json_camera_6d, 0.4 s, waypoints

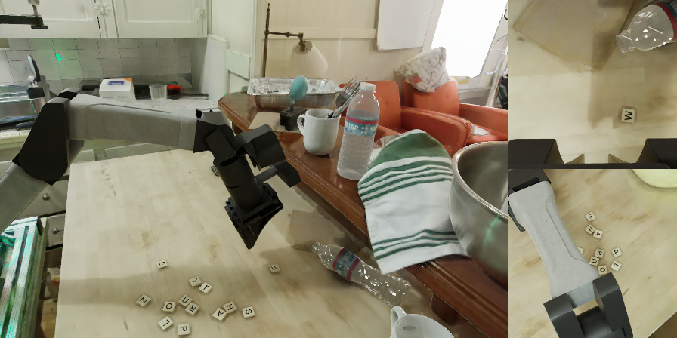R -16 147 650, 36 77 54, 37 41 -83, 28. Camera 482, 4 -89 -46
{"arm": {"position": [-0.016, 0.147, 0.650], "rotation": [0.859, -0.494, 0.134, 0.367, 0.412, -0.834], "gripper": 0.028}}

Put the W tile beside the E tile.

{"arm": {"position": [0.033, 0.162, 0.638], "rotation": [0.840, -0.541, 0.034, 0.309, 0.427, -0.850], "gripper": 0.028}}
